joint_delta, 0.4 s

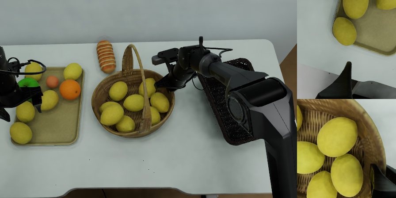R joints 20 138 -98 9 45 -9, 453 -97 69, 10 14 -99, 38 -92 -9, 8. L joints 5 107 -69 2 62 -17, 321 336 169, -10 0 -100, 34 -94 -4, 78. Camera -1 6 849, 47 -3 -88, -2 -100 2

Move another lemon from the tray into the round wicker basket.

R498500511498503499492 L615547572484340411502
